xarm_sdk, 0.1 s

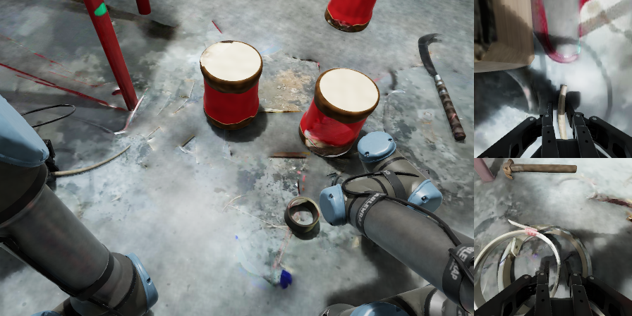R 298 -503 55, -20 -53 -82, -94 34 0, 30. L 452 496 15, 0 0 -100, 100 2 0, 27. Camera -2 -4 847, 52 -6 -85, -3 -100 5
right.set_servo_cartesian([298.3, -503.1, 55.0, -180.0, -34.6, -110.2])
right.set_gripper_position(291)
left.set_servo_cartesian([452.0, 495.7, 14.5, -180.0, 0.0, 91.0])
left.set_gripper_position(266)

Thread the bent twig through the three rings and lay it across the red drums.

right.set_servo_cartesian([298.2, -503.5, 54.9, -180.0, -34.7, -110.1])
right.set_gripper_position(0)
left.set_servo_cartesian([452.0, 495.7, 14.8, -180.0, 0.0, 91.2])
left.set_gripper_position(0)
